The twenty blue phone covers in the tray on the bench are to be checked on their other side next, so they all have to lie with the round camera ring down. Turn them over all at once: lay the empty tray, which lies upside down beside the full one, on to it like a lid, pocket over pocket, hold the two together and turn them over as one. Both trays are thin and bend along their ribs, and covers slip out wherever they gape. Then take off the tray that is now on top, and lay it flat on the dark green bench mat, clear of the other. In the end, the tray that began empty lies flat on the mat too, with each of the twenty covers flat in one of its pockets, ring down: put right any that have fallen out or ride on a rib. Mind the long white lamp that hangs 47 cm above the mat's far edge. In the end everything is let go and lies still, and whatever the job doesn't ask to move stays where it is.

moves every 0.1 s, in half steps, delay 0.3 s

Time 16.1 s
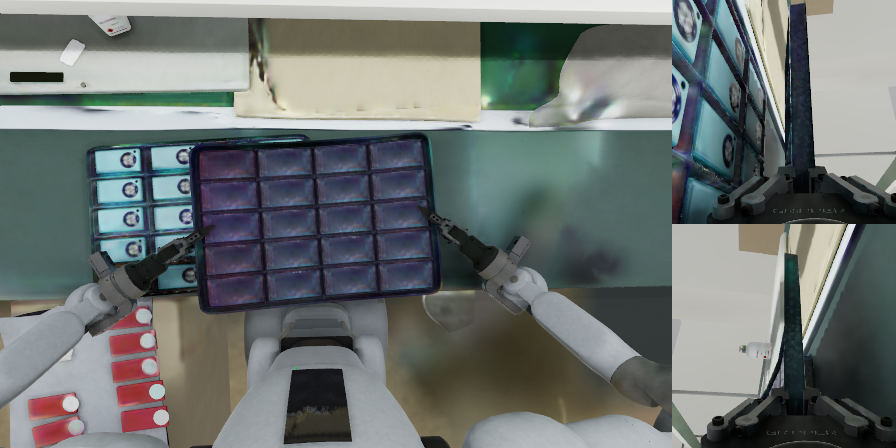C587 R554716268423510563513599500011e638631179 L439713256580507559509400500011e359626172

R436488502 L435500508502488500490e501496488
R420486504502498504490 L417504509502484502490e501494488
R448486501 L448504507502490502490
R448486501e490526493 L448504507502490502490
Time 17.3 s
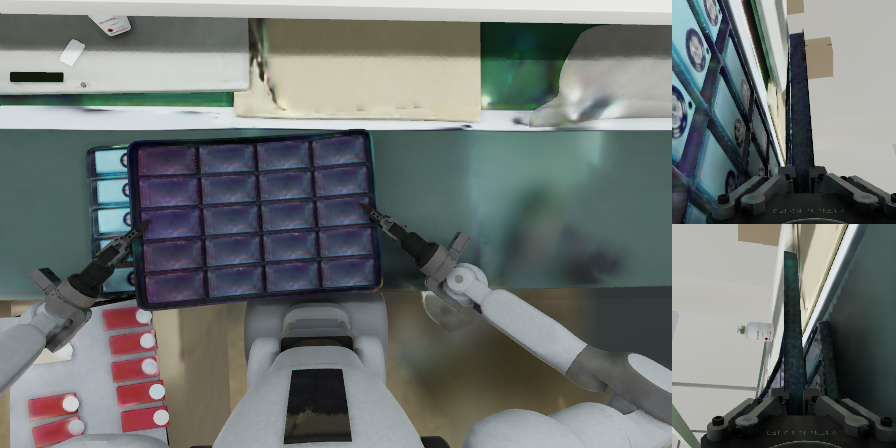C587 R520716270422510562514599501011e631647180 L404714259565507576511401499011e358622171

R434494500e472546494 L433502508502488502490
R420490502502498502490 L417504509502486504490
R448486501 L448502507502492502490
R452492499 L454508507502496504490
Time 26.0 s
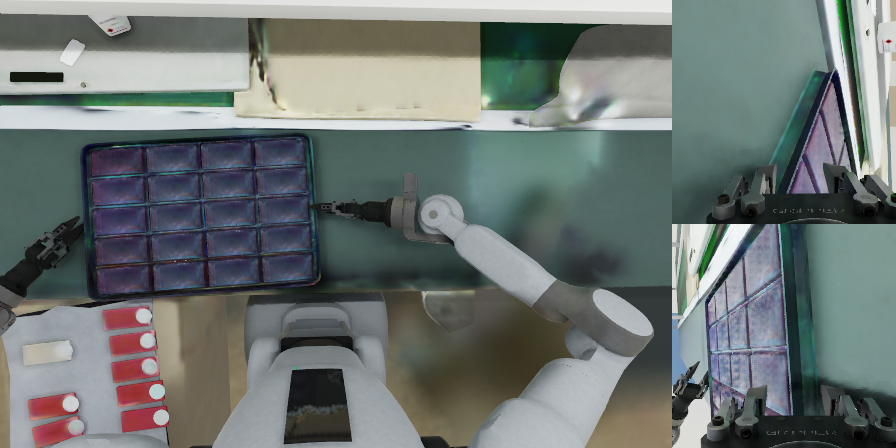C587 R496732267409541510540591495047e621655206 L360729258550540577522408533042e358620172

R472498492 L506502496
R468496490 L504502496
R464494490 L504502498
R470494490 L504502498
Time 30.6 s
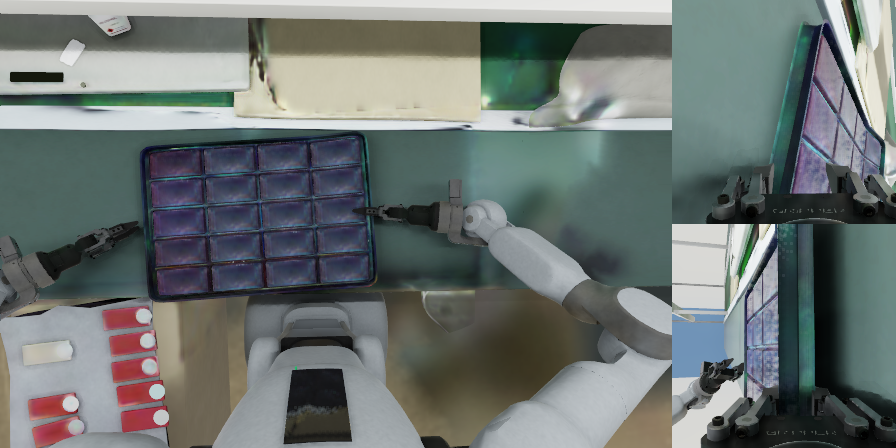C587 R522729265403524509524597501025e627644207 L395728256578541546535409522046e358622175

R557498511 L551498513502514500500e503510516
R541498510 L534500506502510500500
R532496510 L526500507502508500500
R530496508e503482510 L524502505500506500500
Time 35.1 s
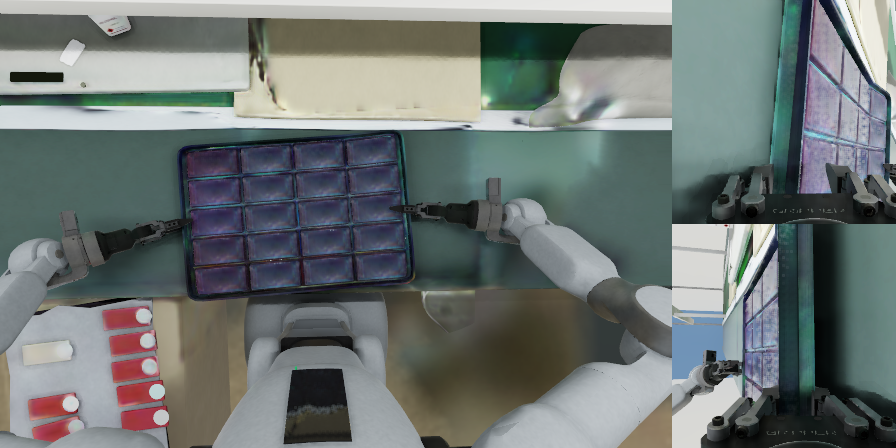C587 R543729267404525510525597501025e630637209 L423732258586541530539409513046e359627181

L528488496503500488500
L528488498503500486500
L522486501503500488500
L516486503503500490500
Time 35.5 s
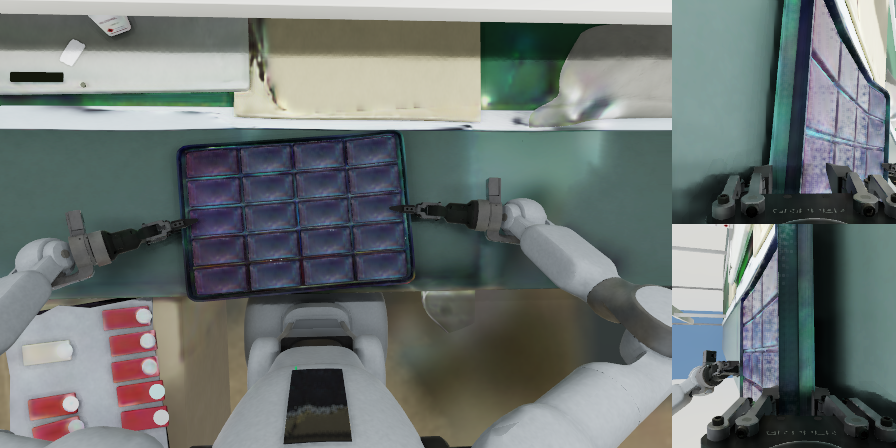C587 R543729267404525510525597501025e630637209 L426732258586540530538408512046e359627182

L514482505513502483500
L510480507523504475500
L506488506515502483460e511532515
L500494508504500494460e503504512
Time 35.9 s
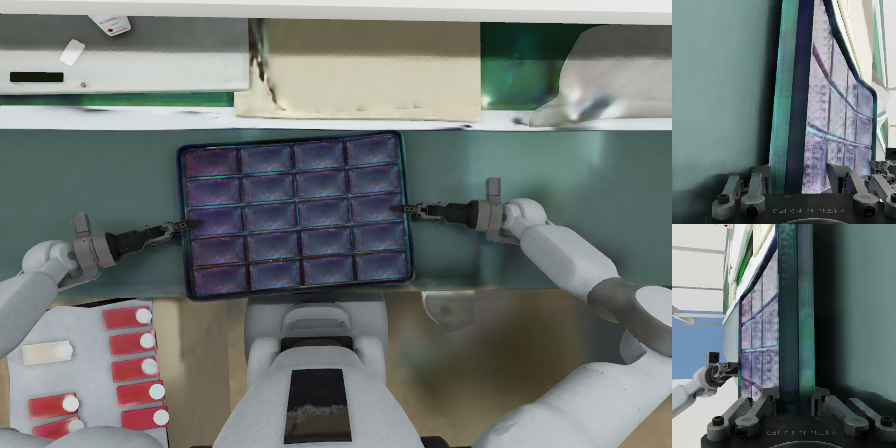C587 R543729267404525510525597501025e630637209 L428731258589534531532406510047e360630183

L504488508502500498464
L504492508502498498477
L504492506502498498477
L504494506502500498477
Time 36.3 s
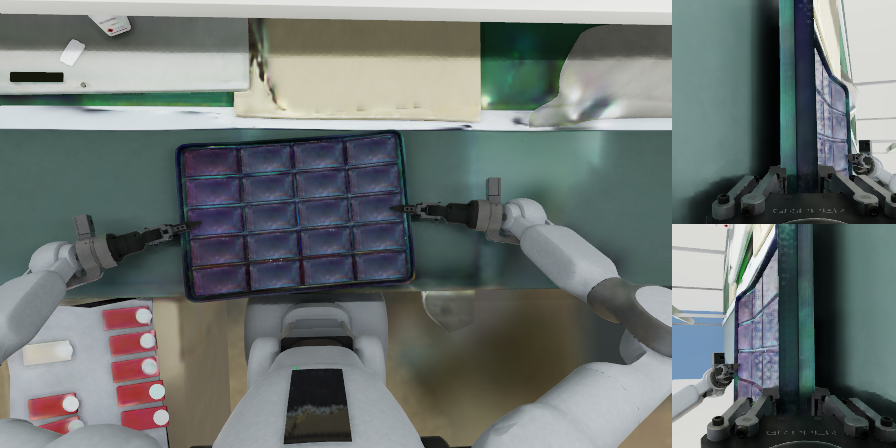C587 R543729267404524510525597501025e630637209 L429730257592523532524403502024e362635184

L504494506
L504494506
L504494504
L504496504
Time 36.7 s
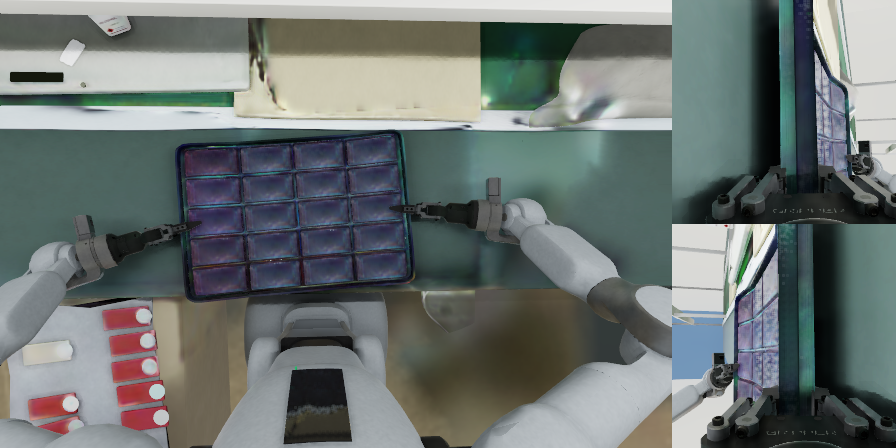C587 R543729267404524510525597501024e630637209 L429729258592523532524403501024e362635184

L504496504
L502496504
L502496504
L502496502
L502498502
L502498502
L502498502
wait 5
R502478496502500496490 L506476502502502504490
R504456496504500492490 L510452503502504508490
R508418492515502491490 L516414505511506511490
R512392495523502489490 L518394503519508513490
R516382495530502494490 L518388501528512510490
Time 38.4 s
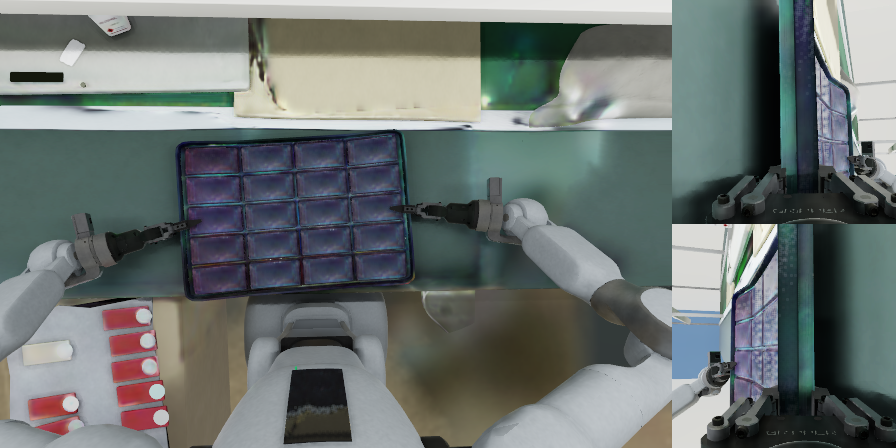C587 R543727267404527510527596502024e632634207 L430727259592525532526403501024e361631184

R516388495536502498490 L518396499532514508490
R517408491536500498490 L516414497534514508490
R514420493538498498490 L512424497534516506490
R514430495538496498490 L510438495534516506490
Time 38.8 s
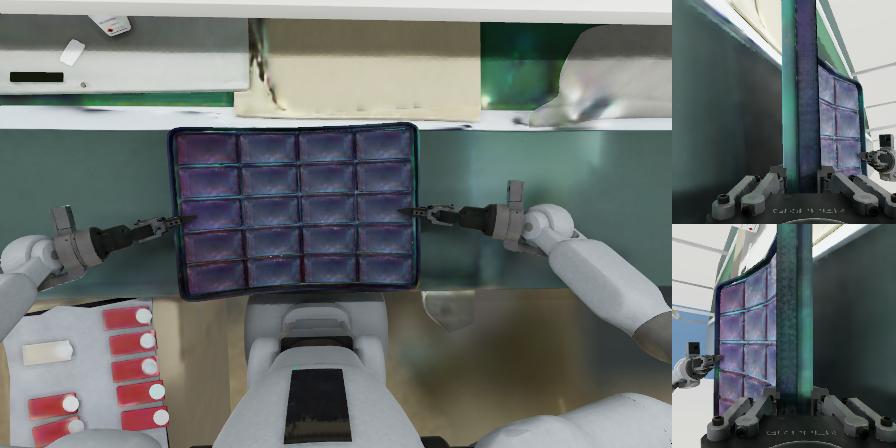C587 R544708265406530516533593518024e638621195 L433707261591527531533407484023e357615181

R514436495538496498490 L508444496536514508490
R512444499538496496490 L508452494536514508490
R510450497536496496490 L508458494534514510490
R510458499536494494490 L506468494533512512490
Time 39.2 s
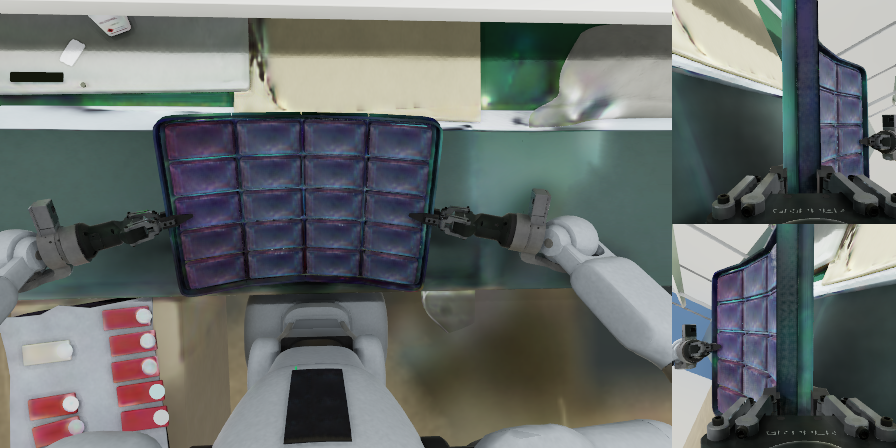C587 R547694263406527521533584542023e641612184 L436692261593524528534416458022e357605180

R508466500536492492490 L504474492535512512490
R508472502537490488490 L504484492531514516490
R506478500533490486490 L504486492529516520490
R506480502531490484490 L504486496529514524490
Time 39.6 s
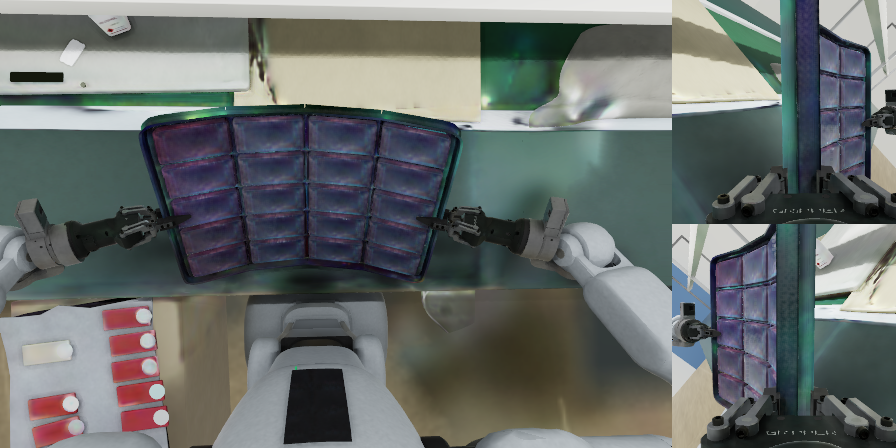C587 R548686262406525523534568564023e641608178 L437684261594523526535432435022e357600178

R506482504531488482490 L502490494527514525490e506452496
R506482504529490478490 L504490492525514527490e508448496
R506482504529492478490 L502494492525512527490
R506482504529494478490 L502496492525510527490
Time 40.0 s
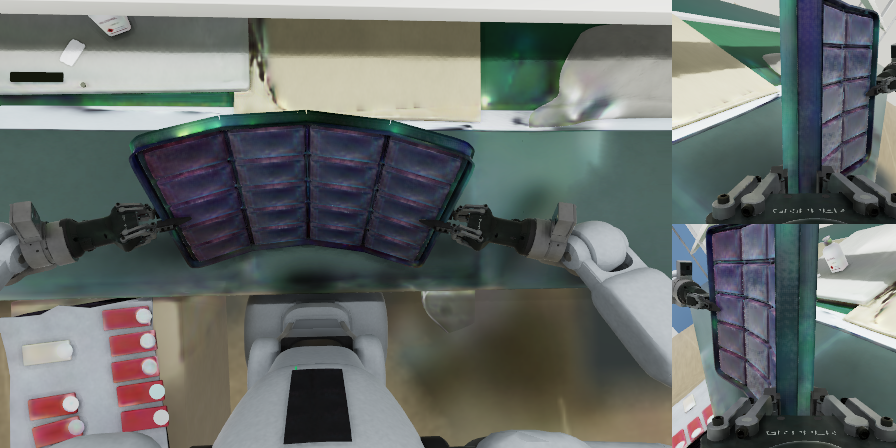C587 R549683261407531521535548581023e641606175 L438681261592532522536453419021e357594177

R504486506529496478490 L502496494527508527490
R504486506531498480490 L502496496529504528490
R504488504533498482490e493470474 L500498494529502526490
R502490504535500486490e493468476 L500502492529502522490
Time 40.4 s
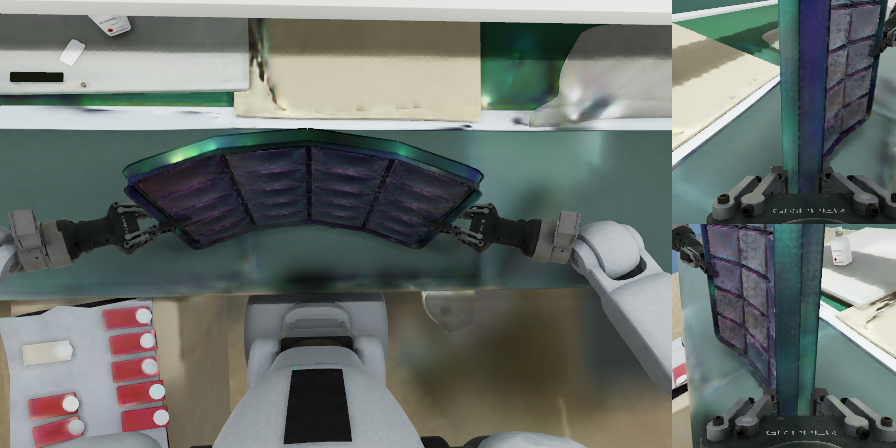C587 R550682261412542523535524590023e641603170 L439680260586545523536477410021e359584175

R500496502535500488490 L498504496531502518490
R498500502535502490490 L496508496533500516490
R498504502535502490490 L496510496533498514490
R496508500534502492490 L494514496533496514490
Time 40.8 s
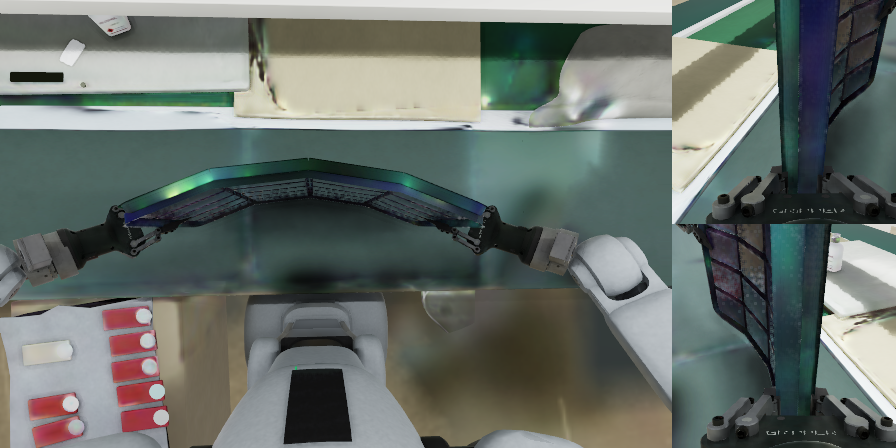C587 R551681263418547533536496593023e640598165 L439679261578553533537504407021e363575172

R494508502534504494490 L492516500533496512490
R492512502534504494490 L490518499534496510490
R492514502536504494490 L490520501534496510490
R488516501536504498490 L488522501534494508490
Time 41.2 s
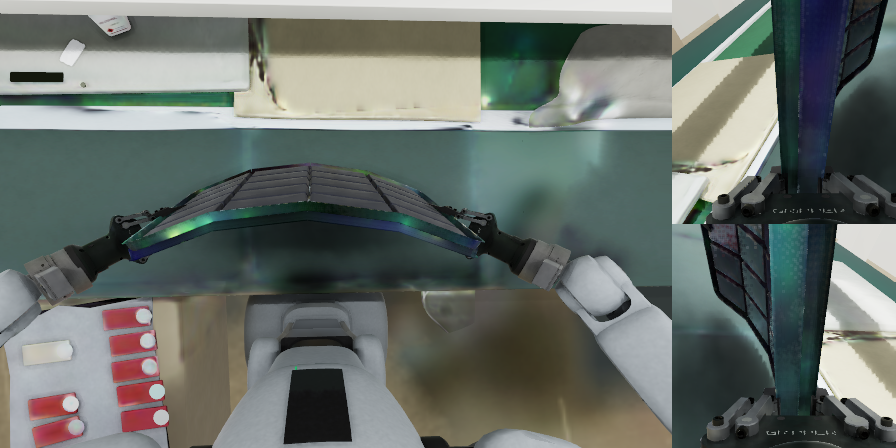C587 R551682264422542546535468588023e639596162 L438681262572550548536532412021e364572170

R486518501534502500490 L488522501534494508490
R484524501534500500490 L484524501534496506490
R484524501534498500490 L482524501534498506490
R474530501534496498490 L470532500534500508490
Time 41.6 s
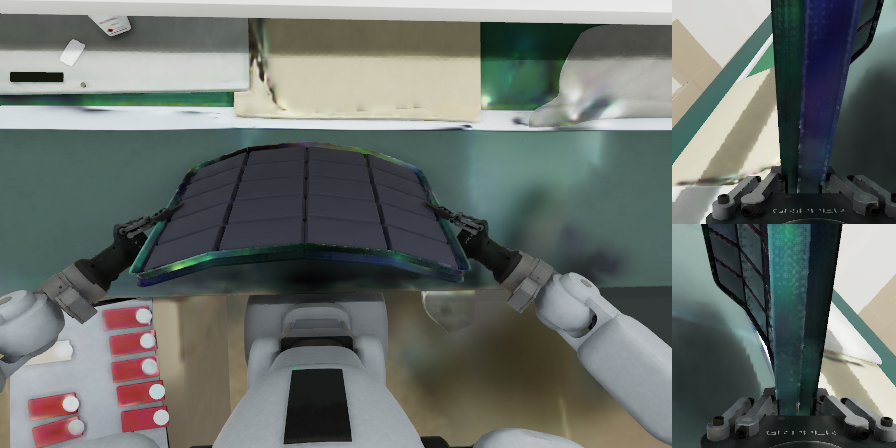C587 R549684266425531559534443574023e640597165 L436684263567540562535556425021e362578171

R466532500534494494490 L462534502533502512490
R456536502532492492490 L450540501531504516490
R452536501531490490490 L444540501531506516490
R446538501531490486490 L436544500531506518490
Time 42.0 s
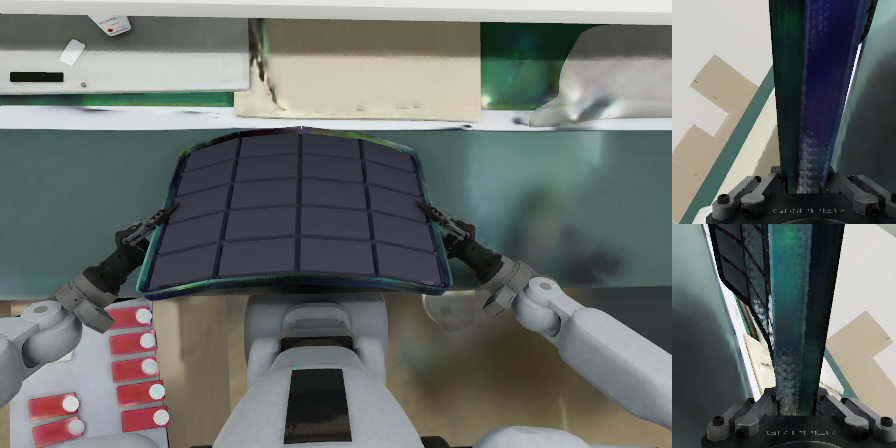C587 R546688266425517564531424557023e641606175 L432688264566526571532576443021e358589174

R444540501529490484490 L434546500529504522490
R462526500517494491490e493544522 L452534499517502515490
R460524498515494491490e491542516 L452532499515502515490
R452532501521494487490 L442534499519502519490
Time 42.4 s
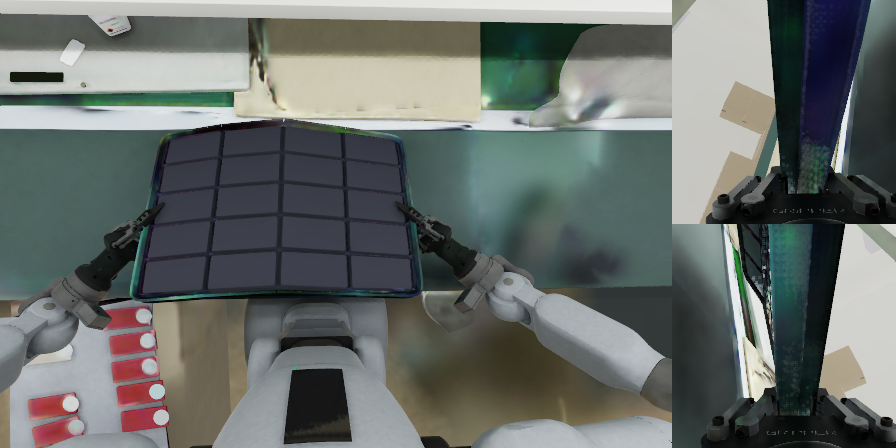C587 R537696267422510562519409538023e640617186 L422695264566516573520590462021e357599178

R452530501517494489490 L440536499517502519490
R450530501515496487490 L440538499513502517490
R446536501513496485490 L434540498513502519490
R440540499513496485490 L426546496513502523490
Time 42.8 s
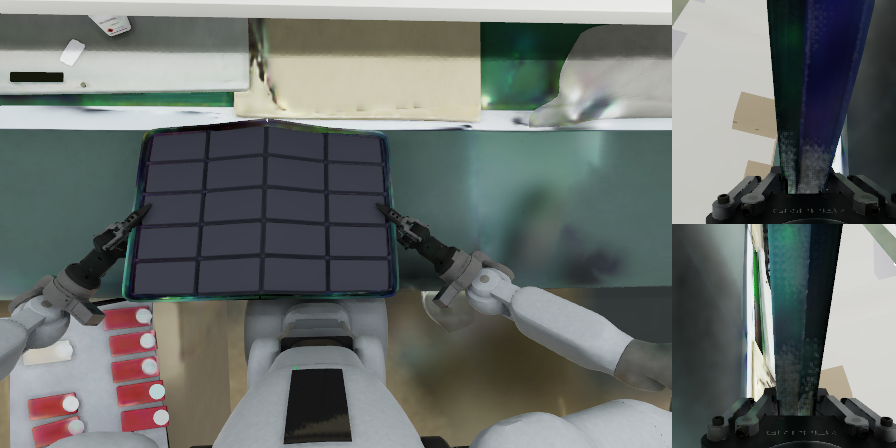C587 R528702267420509560509404526023e638626192 L412701265566514574510596473021e357606180

R464524498509498490490 L452530495507500514490
R464526498505498490490 L452530495505500514490
R454536499507498484490 L440534495507500516490
R438540501509498484490e475552517 L426544494509500521490
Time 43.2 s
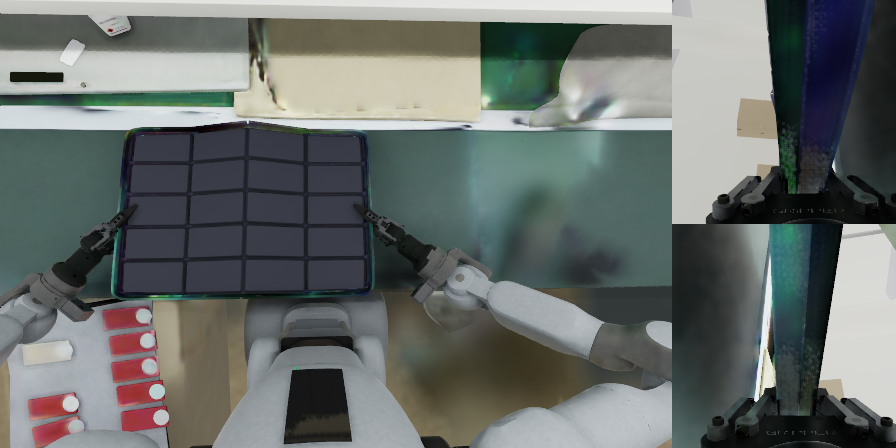C587 R517708267420511559499401517023e634634198 L402708265566514574498598482021e357612182

R462524500505500490490e484536503 L448530495505500514490
R464522500504500492490 L448528497503500514490
R452530501505500486490 L438530497505500516490
R438538503505498484490 L424540496505500520490
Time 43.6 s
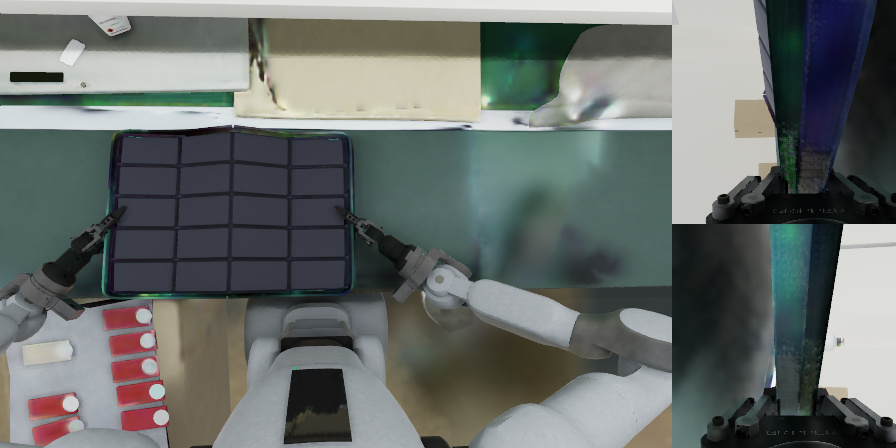C587 R507715267420516558489401511023e631641202 L393715264565516574489599487021e357618183

R462524502502500492490 L448526495503500514490e503520490
R470522502502500492490 L454522495501500514490e503516488
R466528500501500488490 L452524497499500514490
R476518501500500492523e486522501 L460518498499500510524
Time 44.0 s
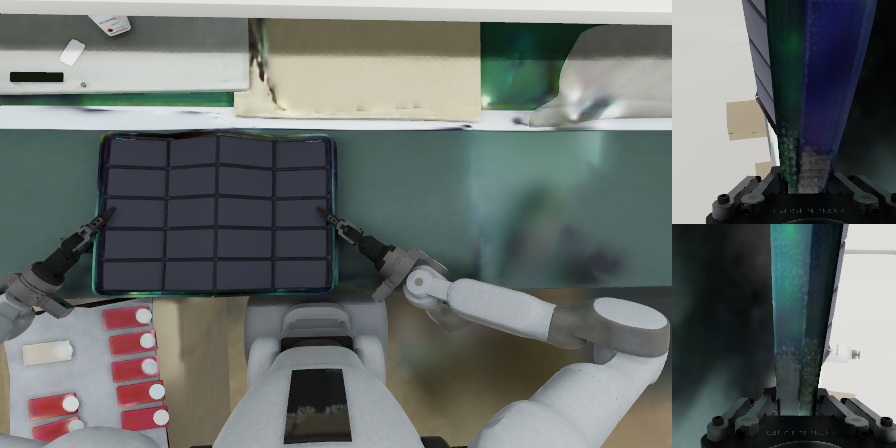C587 R497720267421521558481402508023e626648205 L384721264564520574481598491021e358623184

R494506504500500498523e496510492 L476506499500500506524
R504504504500502500518 L488502497500500504519
R506502506 L494502496500500502505
R504500506 L494500496
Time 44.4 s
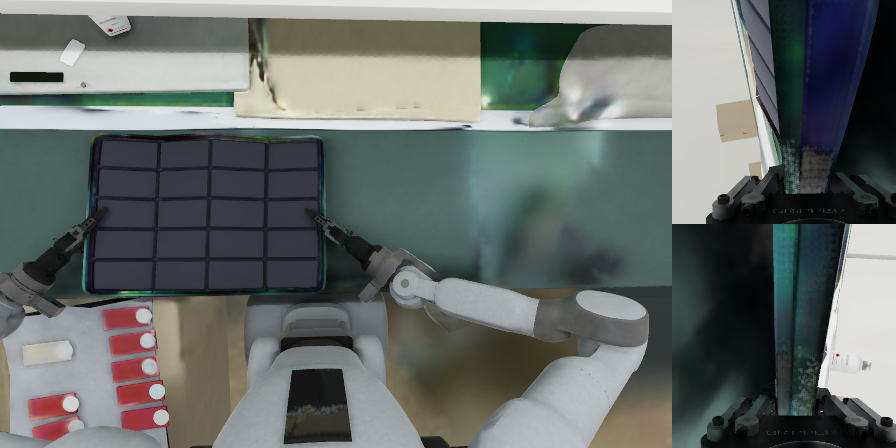C587 R491724266422524557475403507033e622653207 L378724264563523574475596491032e359626183

R504498506 L494500494
R504500504 L496502496
R506506504492502498500 L494508500488498499500
R508512506484502495500 L490514503478496499500
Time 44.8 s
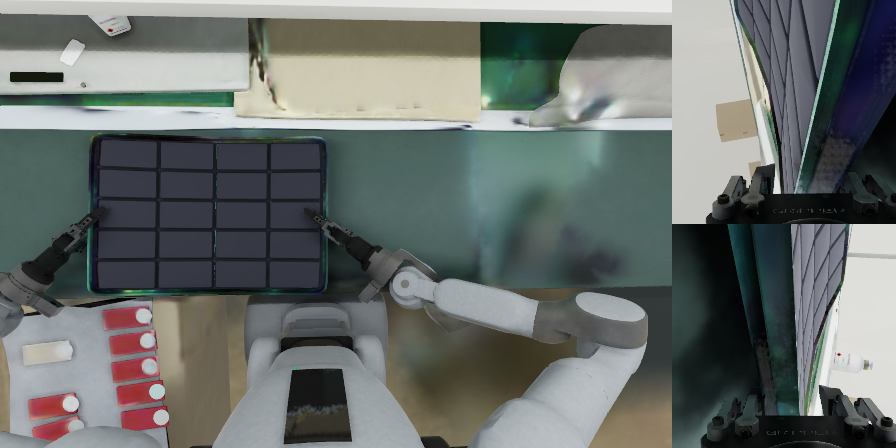C587 R492724266422524558475403507044e622653206 L377724264563523574474596492044e359626183

R508510508480502495500 L492512506474496499500
R508508508480504497500 L496514506474498497500
R520506507486504491506 L488510505480498503506
R528506504491500487506 L476506507488500507506
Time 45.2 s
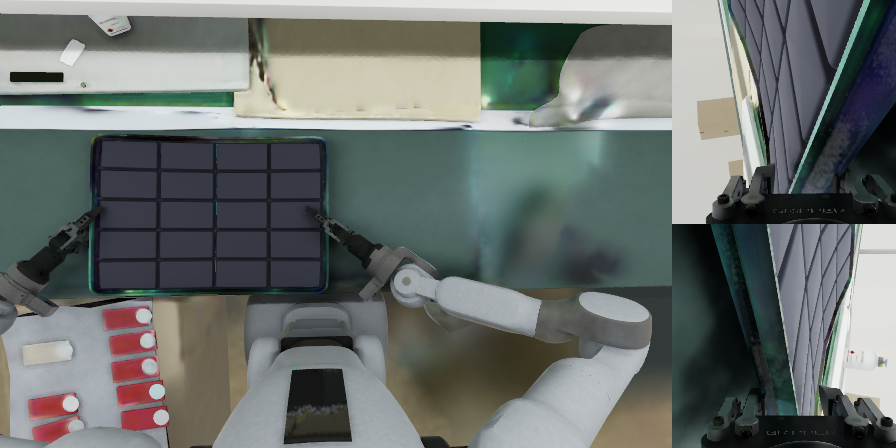C587 R493727267424531557473405515044e623652207 L375726264561531573474595481044e358623183

R528504504493500490505 L476502505492500508500
R516502501494500494500 L486506503494500506500
R512500497 L488502499
R514500497e509496484 L490500499
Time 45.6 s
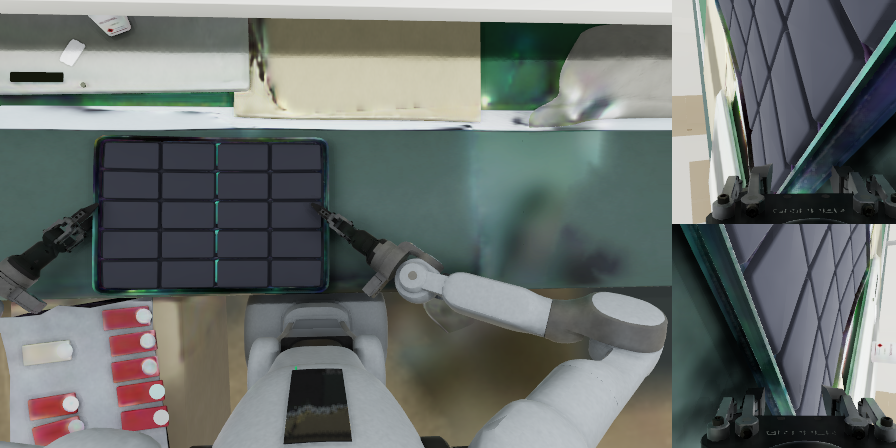C587 R497728269427541555468409525049e625648207 L371728265559542569472591468049e357618183

R516502497e509496482 L488502499
R514504499 L490504499
R512504497 L492504498
R514504497 L492504498
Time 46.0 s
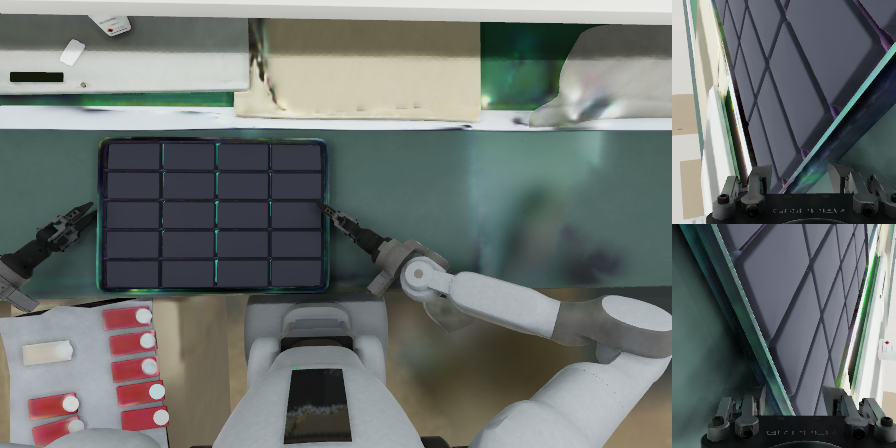C587 R500728269427543554466410526050e627646206 L368728266558544568471590467050e357618183

R514506497 L492504498
R510506497 L496504498
R506506496 L498504498
R504506496 L502504498
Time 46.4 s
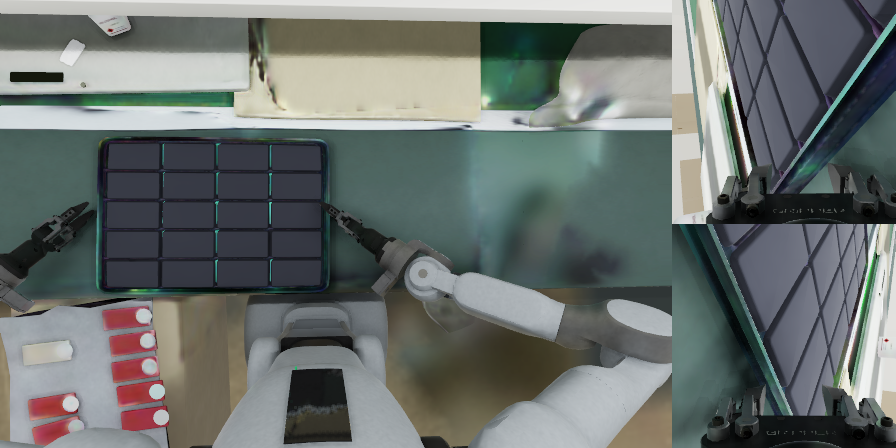C587 R502728269427543554466409526050e628645204 L366729266558544568471590467050e358619183

R502506496 L504504498
R502506496 L504504498
R502504498 L504504498
L502504498
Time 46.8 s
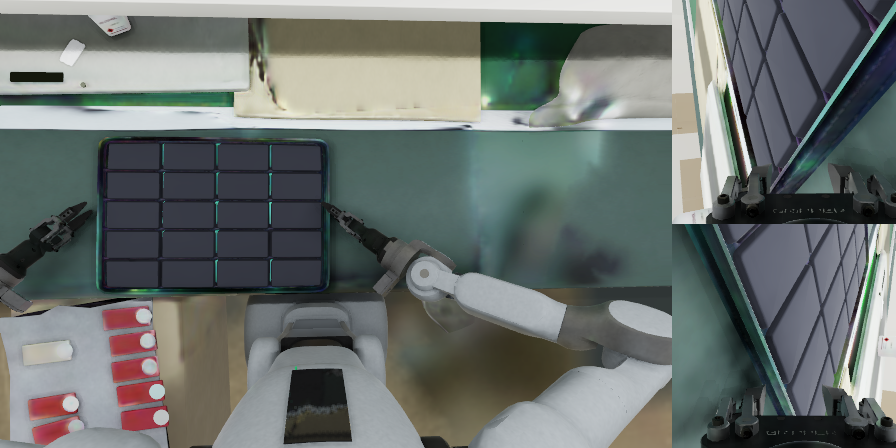C587 R502728269427543554466410526050e628645204 L365729266558544568471590467050e358619183

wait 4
R507488478 L515488487
R514476459500504500500 L530476472500504500500
R496480466 L537480476
R473486484 L540492492
R484492499 L534498498
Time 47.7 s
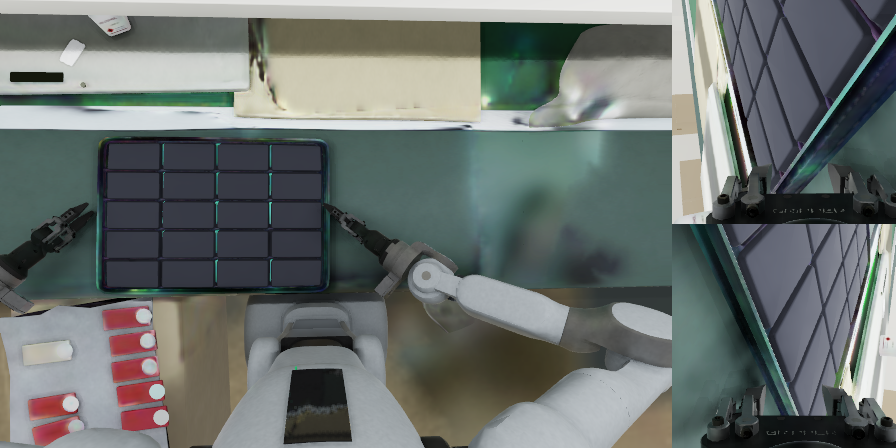C587 R504727267428543555466410526050e629644203 L366727264559545568470590467050e357617182

R502492500 L526498497
R500494504 L506498500
R486496507 L492498504
R475494509 L480498505
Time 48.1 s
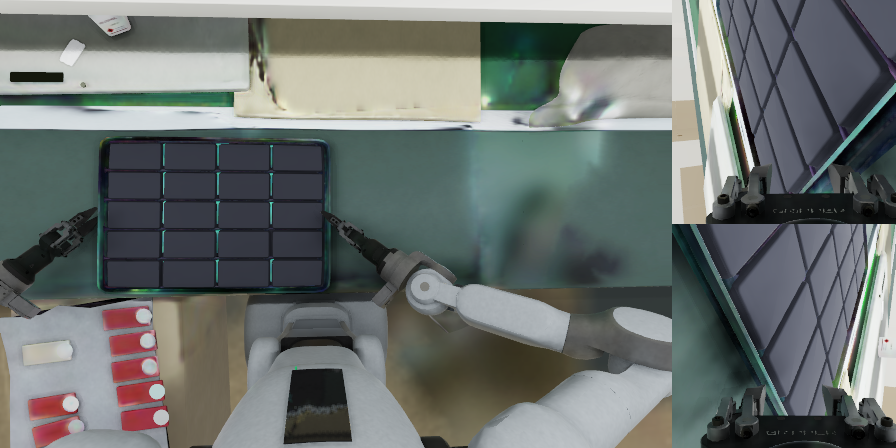C587 R503726263429544555466410527050e630644202 L372726263560545567470589467050e357613181

R471494508 L478498507
R471494508 L478498507
R471494508 L478498507
R492492506e498508492 L498498506
